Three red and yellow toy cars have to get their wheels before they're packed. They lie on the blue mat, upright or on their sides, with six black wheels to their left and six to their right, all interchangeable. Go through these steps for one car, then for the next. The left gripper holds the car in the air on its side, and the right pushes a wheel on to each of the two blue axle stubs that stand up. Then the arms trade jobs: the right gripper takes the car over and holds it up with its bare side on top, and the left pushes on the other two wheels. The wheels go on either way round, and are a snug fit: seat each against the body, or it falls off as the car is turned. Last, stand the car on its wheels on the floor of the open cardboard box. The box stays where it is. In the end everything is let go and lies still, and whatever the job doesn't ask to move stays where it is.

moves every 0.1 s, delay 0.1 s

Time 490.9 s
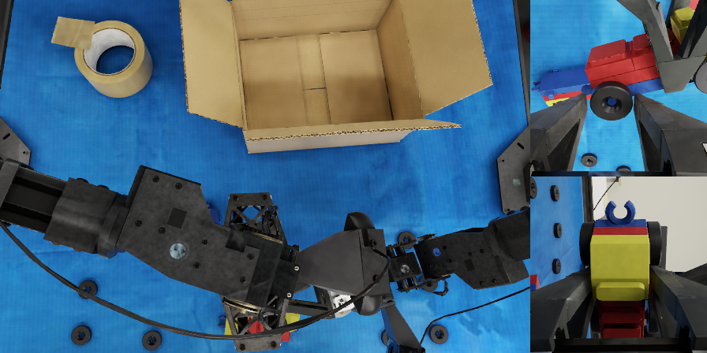C578 R499635240404502474498400500031 L495630250501600500507500400026

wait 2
L501501500
L501500500499500498490
L501503499
L500506500
L500505500
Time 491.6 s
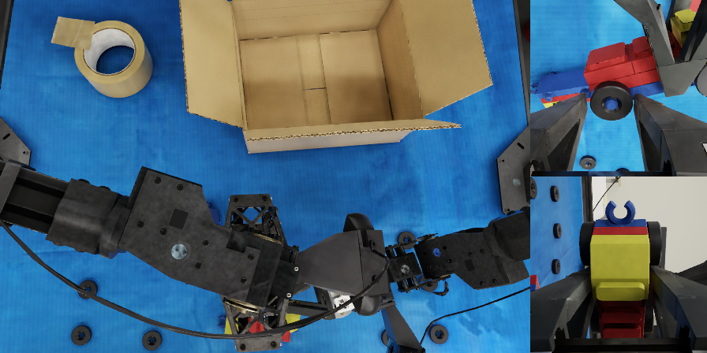C578 R499635240404502473498400499031 L495631250501600500507500400026

L500500500500500500490
R500498500
R500498501
hold
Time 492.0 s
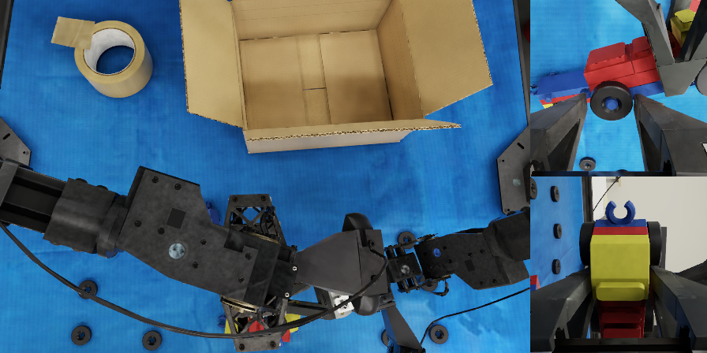C578 R499635240404502474498400499031 L495631250502600500507499400026

hold
hold
L500501500500500500518
L500502500500500500518
L500501500500500500512
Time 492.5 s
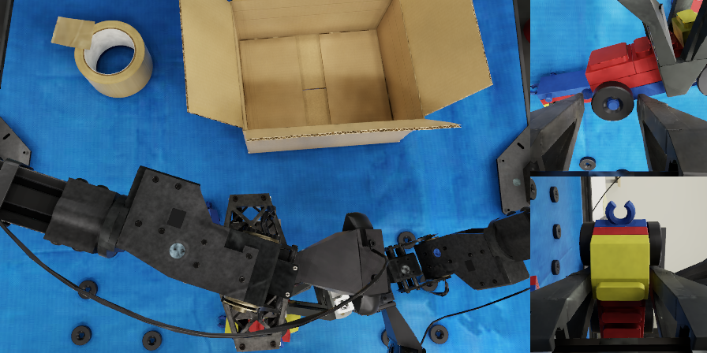C578 R499635239404502473498400499031 L495631250502600500507500400036

hold
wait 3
L500492499
L500482499
L490464499499501499500
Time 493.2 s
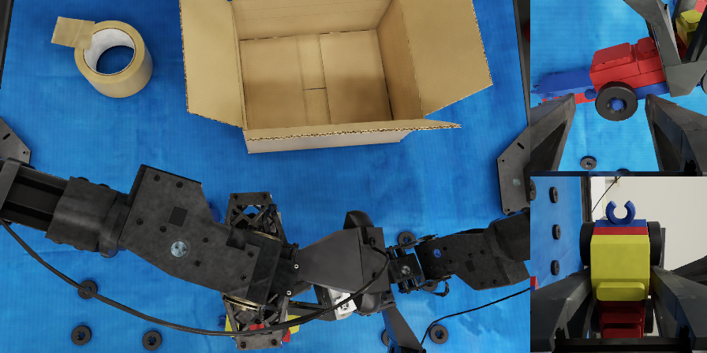C578 R499635240404502473498400499031 L495630250501600500507500400042

L481451500
R503498500501499495490 L455455501499503497500
R506495502501498491490 L433466504499504497500
R513486504502497483490 L423485506499505498500
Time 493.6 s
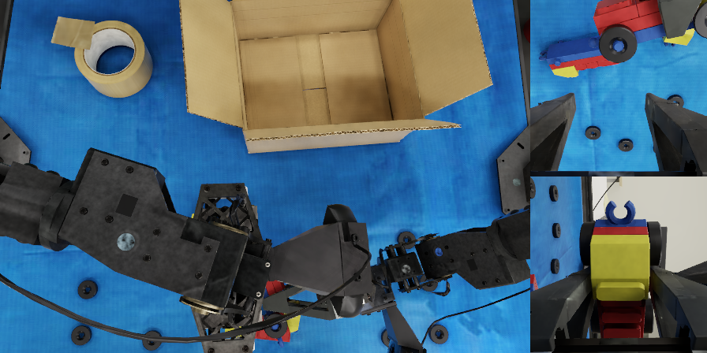C578 R499634240404504473496400499031 L485620251500600500505500400042

R519482507503497476490 L425494508499505499500
R525474512504498470490 L437499509499503500500
R529471514505498467490 L447501508500503501500
R529465517506500466490 L463501506
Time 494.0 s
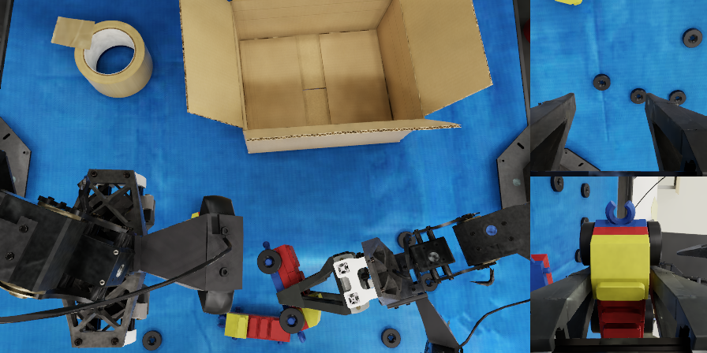C578 R505625243410532471469405494031 L461618253500600499500499400042

R527462521507501466490 L474501505
R524465531511505463490 L486500503
R522468535511507461490 L494500502
R519476540512510458490 L498500501
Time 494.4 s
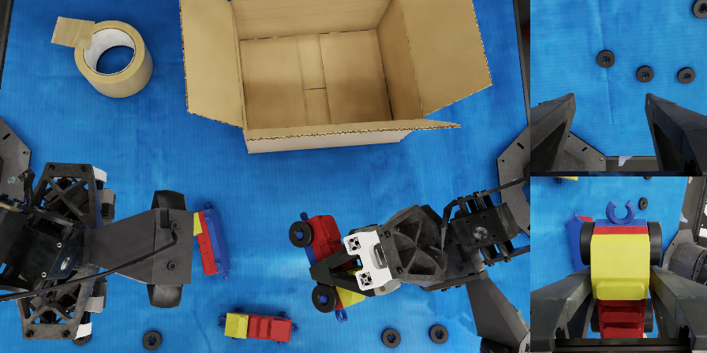C578 R514612251430568478433427487031 L453618254500600499499499400042

R516479542512512458490 L498500501
R512487546512510457490 L498500501
R509491550511509458490 L498500502
R505496562507505471490 L498500501
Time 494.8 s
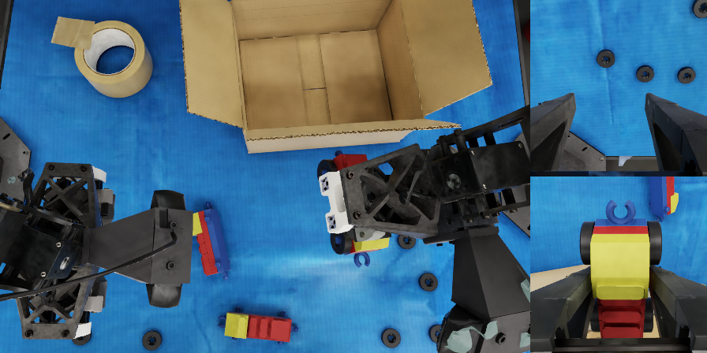C578 R520604266470595496405470490031 L453618254500600499499499400042

R501499570503502484490 L498500501
R498501577501501493490 L498500501
R498502577500501497490 L498499501
R497504575 L498499501
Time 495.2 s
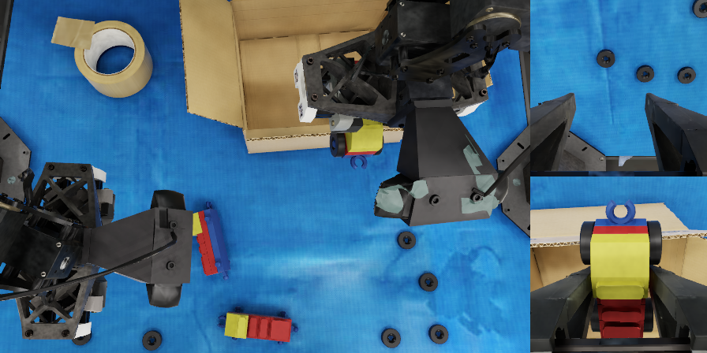C578 R520603291487599501401487491031 L453618254500600499499499400042

R497506575
R493517571
R491528566
R484549548 L498500501
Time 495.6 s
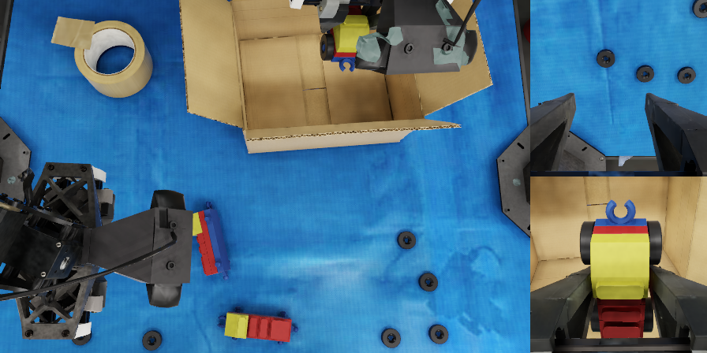C578 R518605318487599502401487492031 L453618254500600499499499400042

R480563531
R479574513
R480578501498499498490
R482576497498499498490
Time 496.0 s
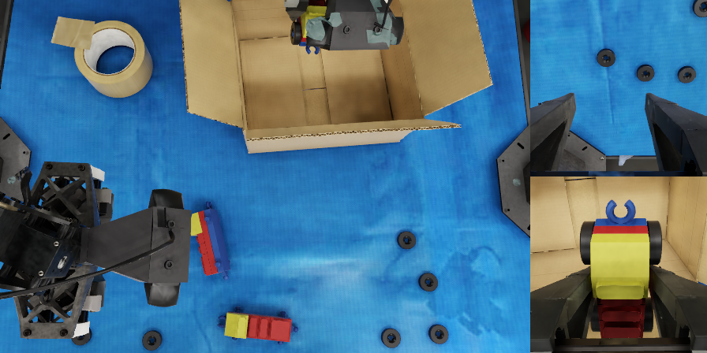C578 R511625330486599502401486493031 L452618254500600499499499400042

R483571495498499498490
R486561493499498497490
R488551493499499498490
R493538493499499497490
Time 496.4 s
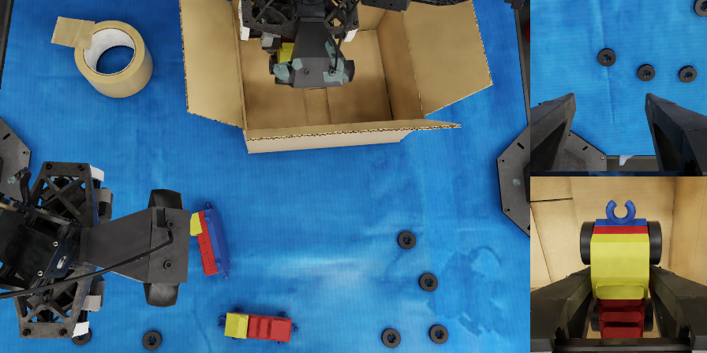C578 R505647330486599502401486493031 L452618254500600499499499400042

R496528494499499497490
R500517494499499497490
R500510495
R502508494
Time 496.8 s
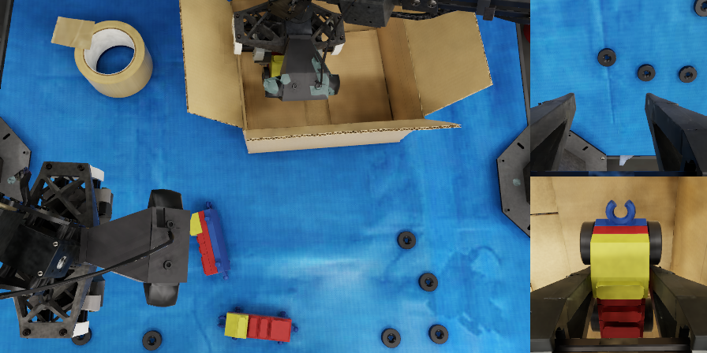C578 R503654330486599502401486493031 L452618254500600499499499400042

R503507494
R502506494
R502506494
R502506494
R502506494498499498490
R502506493
R502506494498499498490
R503506494499499497490
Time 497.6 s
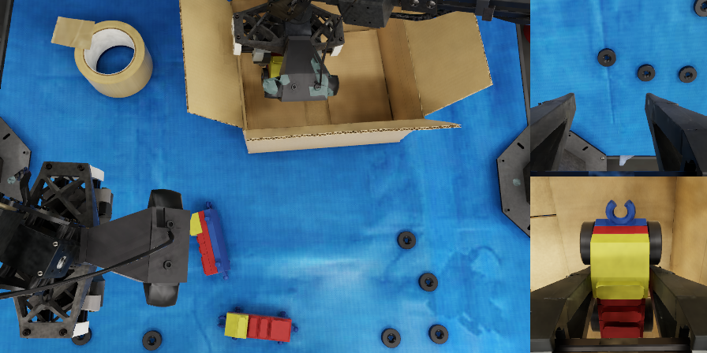C578 R503654330486599501401486493031 L452618254500600499499499400042

R504506496499500497490
R503505494
R503507495499499497490
R502506495
R502506494
R502505495
R502505494
R502505495
R502505494
R502505495
R502505494
R502504495
R502504495
R503505495
R504511493499499497490
R504516492498498496490
R505520491497498495490
R504518491498498496490
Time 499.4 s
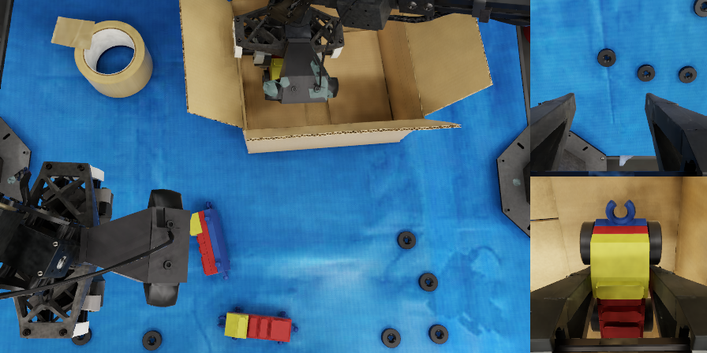C578 R503656330487599501401487493031 L452618254500600499499499400042

R504517491498498496490
R503516492498498497490
R503514493499498497490
R503512494499498497490
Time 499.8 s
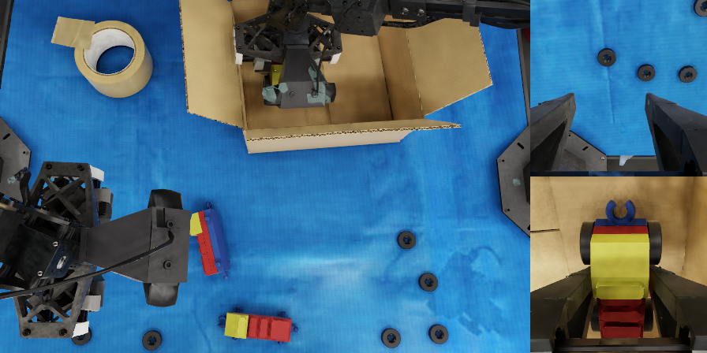C578 R504660329488599500401488493031 L452618254500600499499499400042

R503512493499498497490
R503512492498499497490
R505512493498498497490
R502507493499498498490
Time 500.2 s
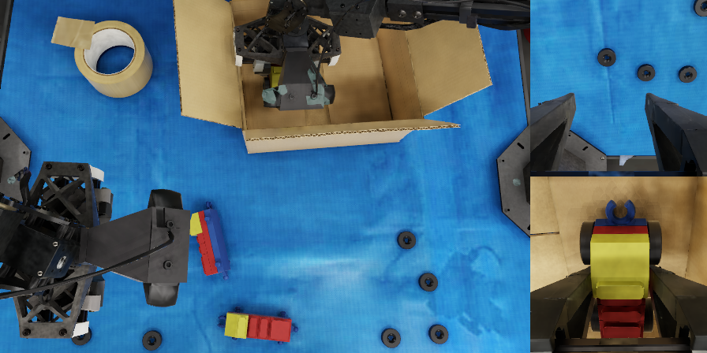C578 R504661329488599500401488493031 L452618254500600499499499400042

R503507494499499497490
R503507494499499497490
R502505494499498498490
R503505493499498498490
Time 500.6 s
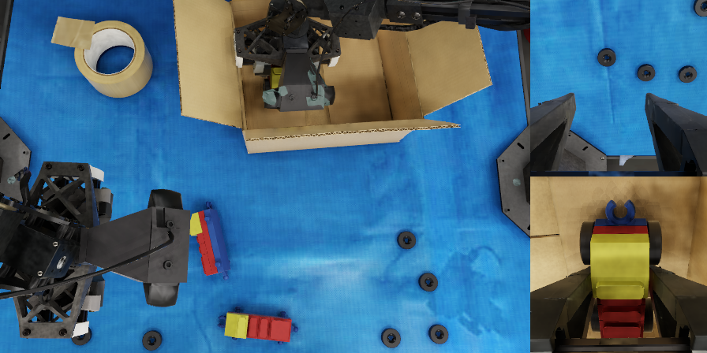C578 R504662329488599500401488493031 L452618254500600499499499400042

R504506494499499497490
R503505494499499497490
R502504493499498498490
R503505494499498497490
R504506495499499497490
R503505494499499497490
R503505494499499497490
R503505493499499498490
R502505493499498498490
R503504494499498498490
R503505493499498497490
R503505494499499497490
R503506493499499497490
R503505493499498497490
R503505493498499498490
R503505494499498497490
R503506494499499497490
R502505494
R503505494499499498490
R503505493499498497514 L500500500496498497510
R503505494499499497512 L499500499493496494510
R504499493499498497508 L498501499487490488505
R505490494499499497500 L496501499481485483500
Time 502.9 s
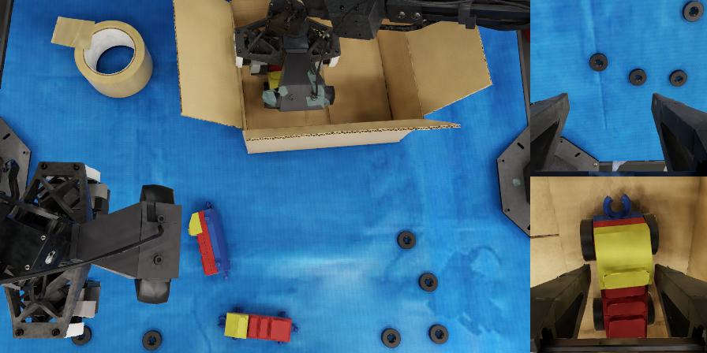C578 R504662329488599500401488493041 L452618253506600493501493400051

R506470494499498497500 L496502498476480479500
R505452494 L496502498472477476500
R502434495 L495503497471477476500
R501426496 L495501498471477475500
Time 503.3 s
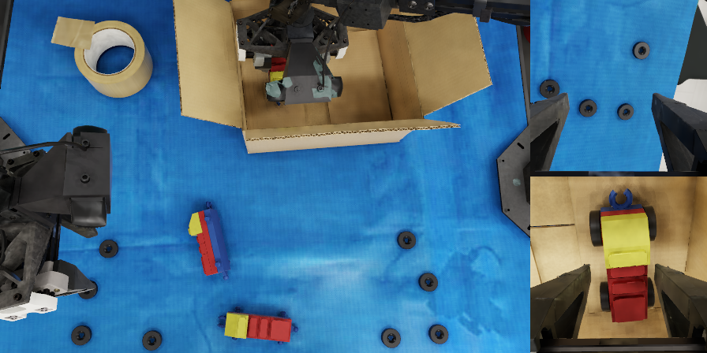C578 R506652328491600499401491492041 L450617252536588469518461410051

R500421494 L494502499470477476500
R500421492 L494503499469477476500
R496425480 L493503500468478478500
R493431466 L490504497467480479500
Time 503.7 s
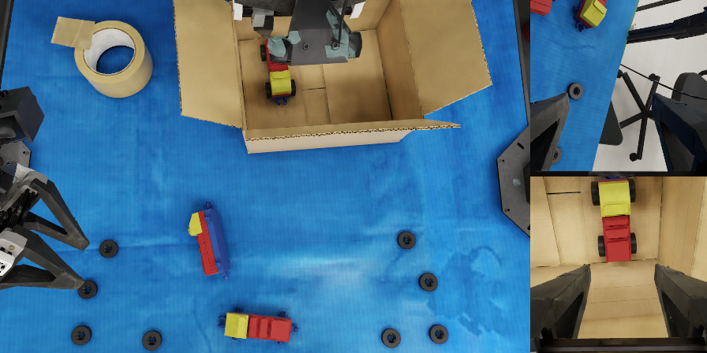C578 R505627328491600499401491492041 L448616251571556457523424439051

R487449445 L488506500466481482500
R484465432 L487506502465481484500
R482481425500496498500 L487507505472483487500
R482488423500495498500 L487508509477484490500
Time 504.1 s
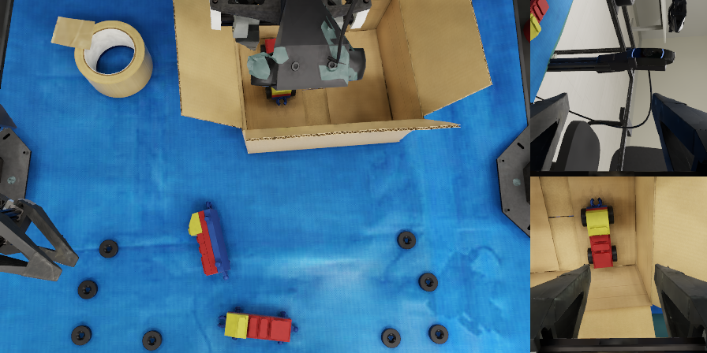C578 R500611310491600499401491492041 L444614251590517460512402484051

R481501425500495496500 L491512510488485493500
R479509425501494496500 L494512511497486495500
R478519429501494495500 L497509510503488496500
R477525432501495496500 L498510507506491497500
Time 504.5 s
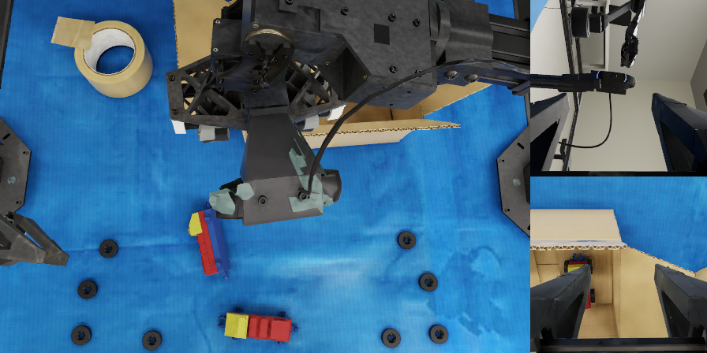C578 R493610285493600499401492486041 L441615254596502473504400505051

R475537439500495496500 L499508504506495498500
R474545445500495496500 L500507502506498499500
R477555453501495496500 L500507501505499500500
R480559460501495497500 L500507500505500500500
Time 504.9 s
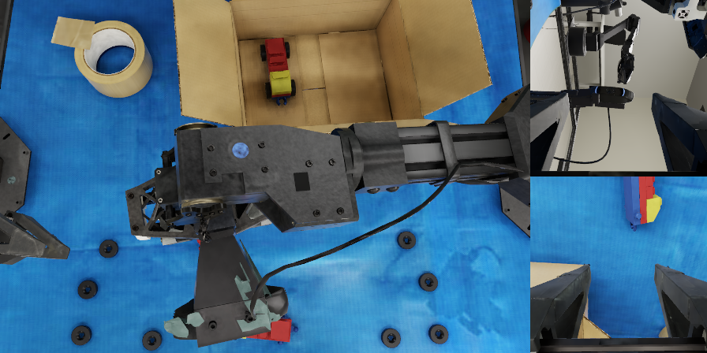C578 R484623264496600499402496481041 L441616255598500480501400504051

R487561471500496497500 L500507499505500500500
R492560480500496498500 L499506499505501500500
R497553490500498498500 L499507499505501500500
R501548494500498497500 L499506499505501500500
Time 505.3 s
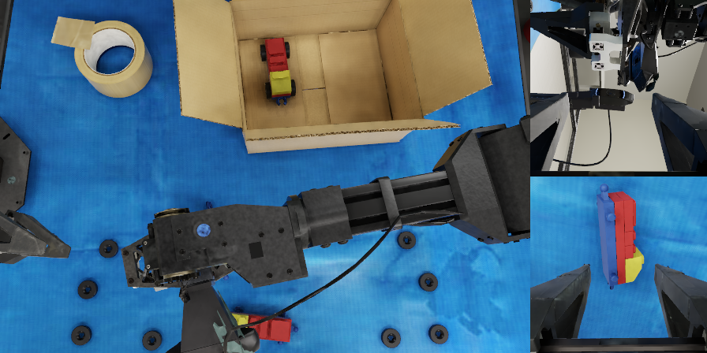C578 R478643255498600499403497476041 L441616255598500481501400504051

R504534496500499497500 L499507499505501501500
R505525497500499497500 L499507499505501501500
R504514498500499497500 L499507499505501500500
R505508496500499497500 L499505499506501500500
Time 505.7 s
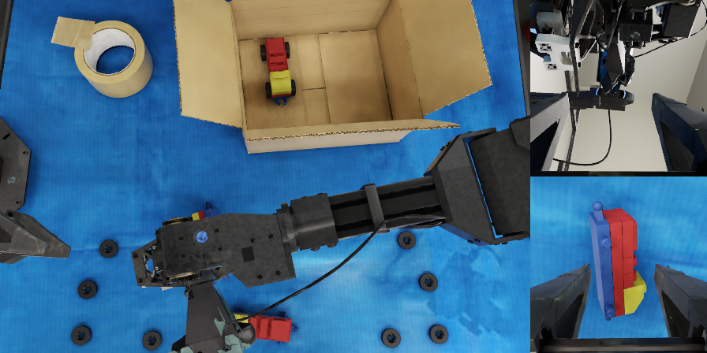C578 R478653255498600499403498476041 L441616255598501481502400504051

R505504496500498497500 L500506499506501500500
R504503497 L499506499506501500500
R504503496 L499506498505501500500
R503501497 L500506499505500500500
